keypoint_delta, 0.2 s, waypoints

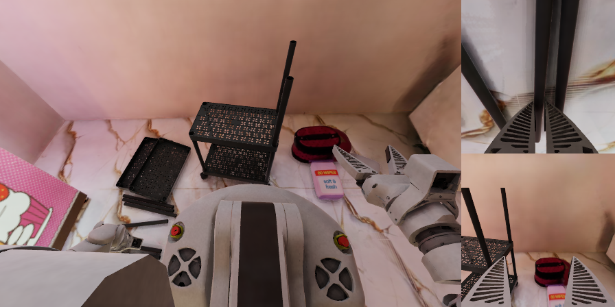R 315 411 279, 7 35 93, 100 -2 -7, 119. L -561 930 137, -39 92 4, -10 0 -99, 17. Base. Head 5 55. Camera 950, -5 82 56, 100 6 0

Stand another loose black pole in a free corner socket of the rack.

R500500500 L503478505502501518499501484 B500500500
